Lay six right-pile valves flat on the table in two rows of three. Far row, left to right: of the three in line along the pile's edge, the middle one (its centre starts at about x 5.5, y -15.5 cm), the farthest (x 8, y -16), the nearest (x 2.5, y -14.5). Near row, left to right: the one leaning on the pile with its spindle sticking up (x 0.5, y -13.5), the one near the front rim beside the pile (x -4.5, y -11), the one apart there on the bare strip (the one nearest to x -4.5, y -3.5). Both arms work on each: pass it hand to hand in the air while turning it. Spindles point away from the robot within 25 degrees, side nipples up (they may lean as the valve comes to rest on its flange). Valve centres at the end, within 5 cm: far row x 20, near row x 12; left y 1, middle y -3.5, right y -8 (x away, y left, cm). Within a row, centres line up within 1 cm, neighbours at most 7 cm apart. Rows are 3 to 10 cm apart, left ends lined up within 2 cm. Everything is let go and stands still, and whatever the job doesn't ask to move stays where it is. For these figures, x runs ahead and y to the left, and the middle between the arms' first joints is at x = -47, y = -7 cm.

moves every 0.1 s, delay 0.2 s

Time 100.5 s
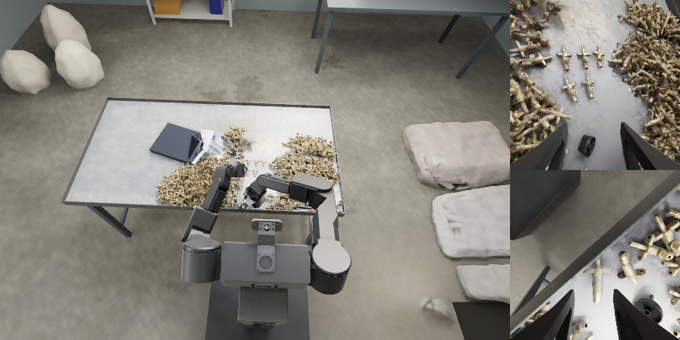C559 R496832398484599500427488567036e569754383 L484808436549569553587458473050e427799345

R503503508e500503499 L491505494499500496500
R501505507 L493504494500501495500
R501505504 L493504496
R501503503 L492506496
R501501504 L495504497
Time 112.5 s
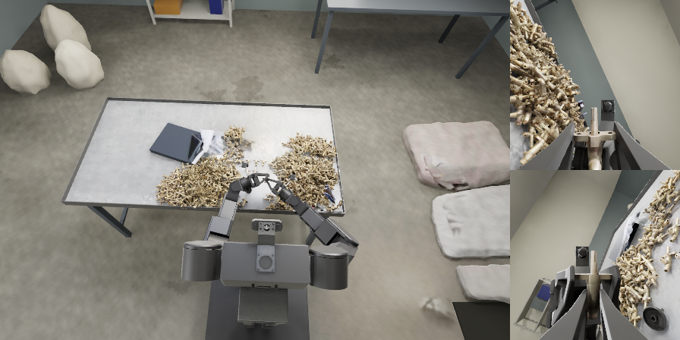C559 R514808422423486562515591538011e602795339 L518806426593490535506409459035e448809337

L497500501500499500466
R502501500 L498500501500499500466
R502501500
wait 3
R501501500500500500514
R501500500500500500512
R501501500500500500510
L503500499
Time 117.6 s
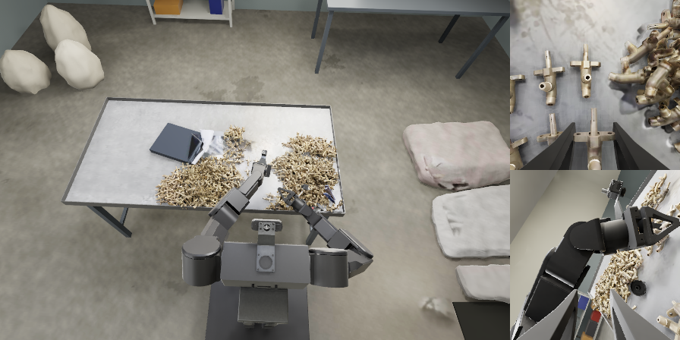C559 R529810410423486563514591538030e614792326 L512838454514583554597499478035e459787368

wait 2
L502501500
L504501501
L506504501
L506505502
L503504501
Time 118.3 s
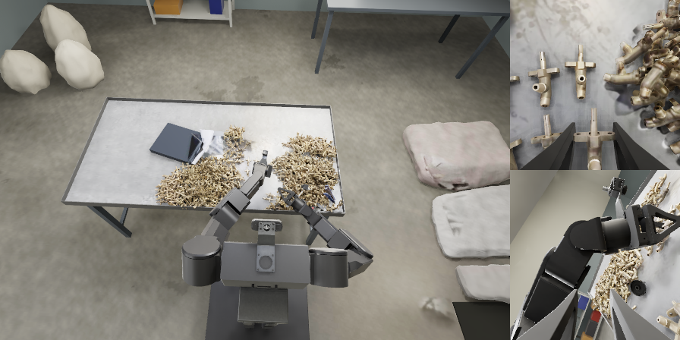C559 R529810410423486563514591538030e614792326 L514838455514583554597499477035e460787368

L500506500
L498506501
L498506500
L500505500e500495504
L501504500e500494505
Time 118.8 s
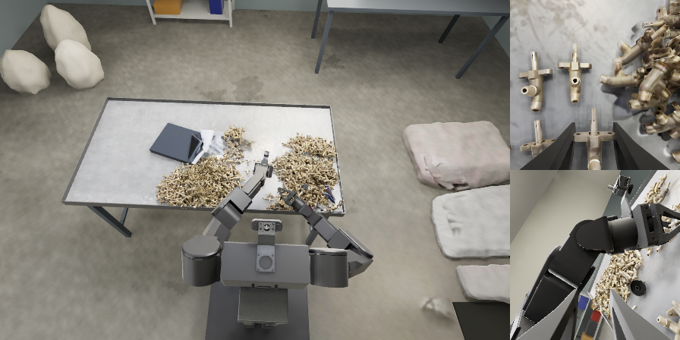C559 R529810410423486563514591538030e614792326 L514841455513583554597500477035e462786369

L497503501
L494503501
L494503500
L495502500
L495502500
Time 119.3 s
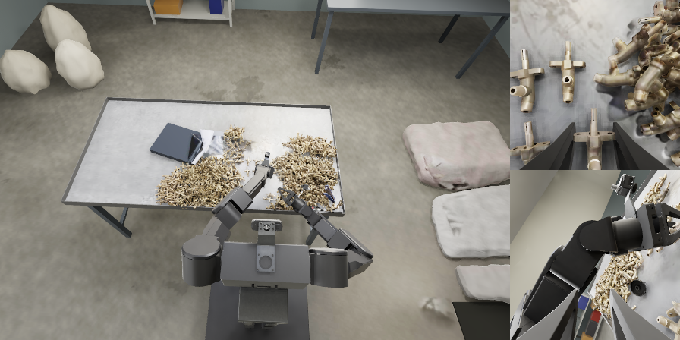C559 R529810410423486563514591538030e614792326 L516842455514583554597499477035e462785370

L496501500
L497501500
L497501501
L497501500
L497501500
L497501500
L497501500
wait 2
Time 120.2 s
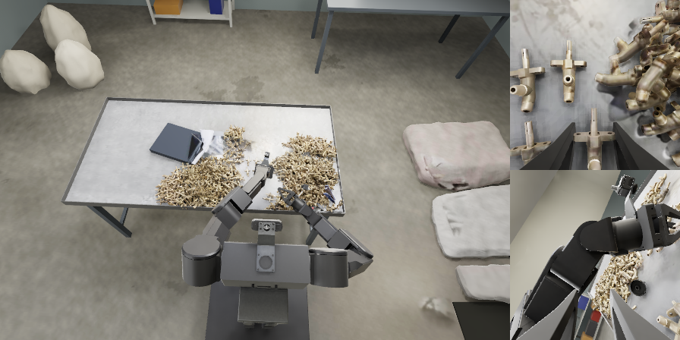C559 R529810410423486563514591538030e614792326 L515842455514583554597499477035e462785370

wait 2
L500501500500500501517
L500501500499500501517
L501500500500500500515
hold
L502498500
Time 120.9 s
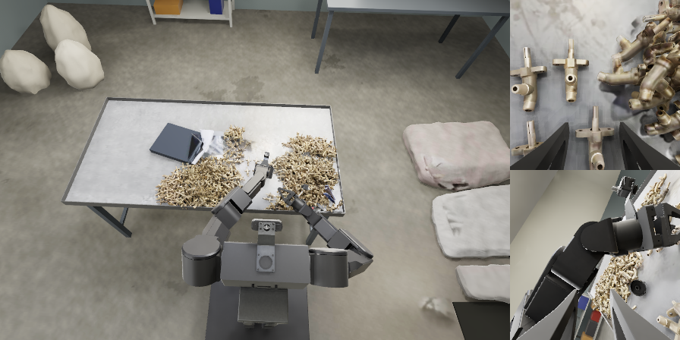C559 R529810410423486563514591538030e614792326 L515843455513583554597499477050e462785370

L502499500
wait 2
L502499500
L501494499
L500489498
L500476497
L496467496
L494460494
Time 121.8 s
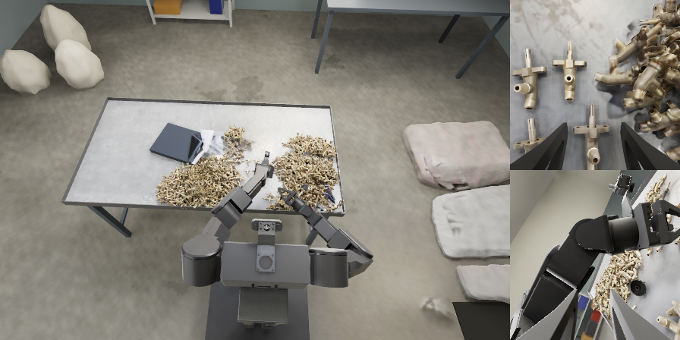C559 R529810410423486563514591538030e614792326 L515838454513584553598499478050e460785370

L495457491
L497469490
L498483491
L497497491
L496504492
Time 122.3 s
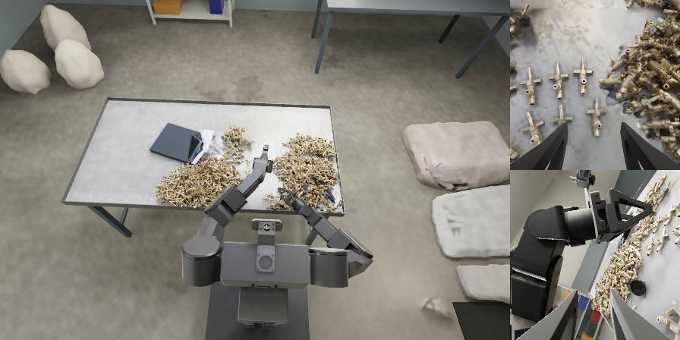C559 R529810410423486563514591538030e614792326 L513820451514582555597499477050e453785370

L496507494
L496506496
L496505497
L496505497
L497505497
L497505497
L498503498
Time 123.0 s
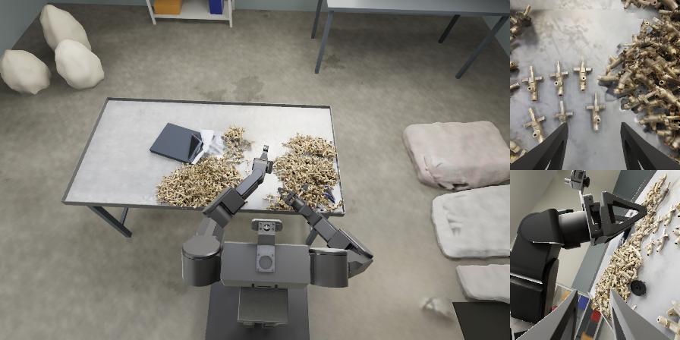C559 R529810410423486563514591538030e614792326 L513821450514583555597499477050e452785369

hold
hold
hold
hold
hold
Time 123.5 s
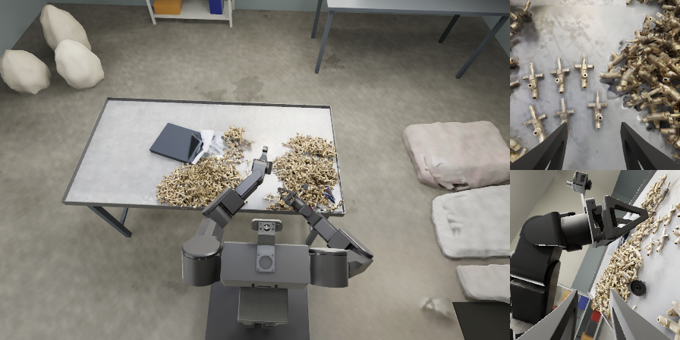C559 R529810410423486563514591538030e614792326 L512822449513583555597499477050e452786369

hold
hold
hold
hold
hold
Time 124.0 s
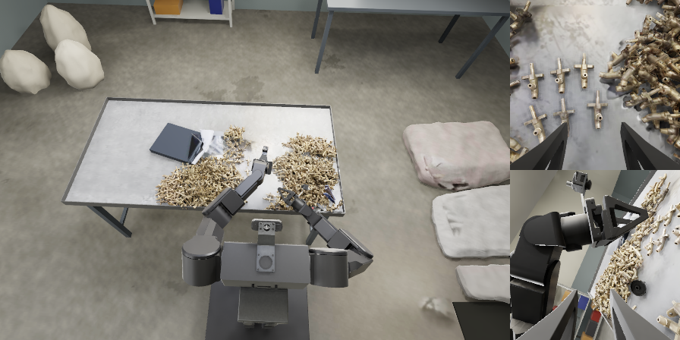C559 R529810410423486563514591538030e614792326 L512822449513583555597499477050e452786369

hold
hold
hold
hold
hold
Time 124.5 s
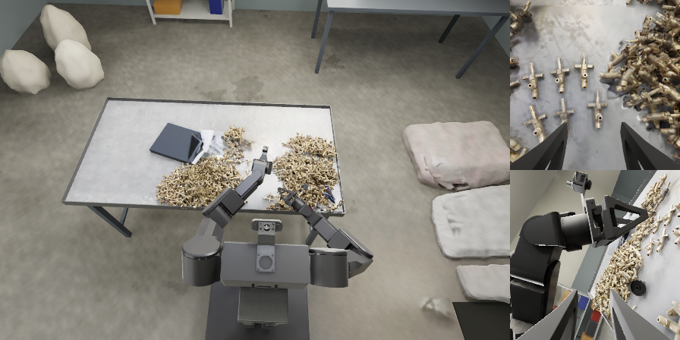C559 R529810410423486563514591538030e614792326 L512822449513583555597499477050e452786369

done
